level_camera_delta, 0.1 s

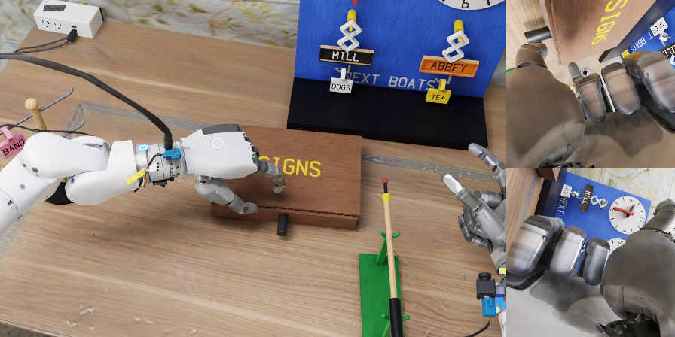R 298 694 519, -77 -13 63, -57 -31 -76, 95, tips -58 -109 233, -55 -224 231, -15 -140 134, 6 -140 130, 26 -146 123. L 16 796 541, 45 89 6, 75 -42 51, 36, tips -43 148 225, -44 196 227, -16 156 126, 5 157 121, 24 162 112. Camera 883, 0 80 60, 100 0 0

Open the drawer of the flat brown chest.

L506502495514509510500
